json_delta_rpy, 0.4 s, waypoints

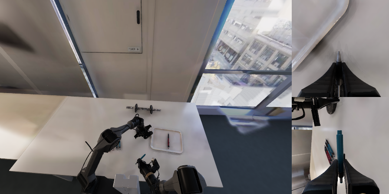R 136 7 80, 71 51 -48, -32 -37 -87, 9. L 351 -14 24, -2 -20 -98, -63 77 -15, 9. Camera -100 -42 952, 71 4 -71, 6 -100 1

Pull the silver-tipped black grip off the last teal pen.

{"right": {"position": {"x": 0.0, "y": 0.2, "z": 0.1}, "rotation": {"roll": 0.0, "pitch": 0.0, "yaw": 0.1}, "grip": 0.00}, "left": {"position": {"x": -0.4, "y": 0.8, "z": -6.4}, "rotation": {"roll": -0.1, "pitch": 0.7, "yaw": -0.3}, "grip": 0.00}}
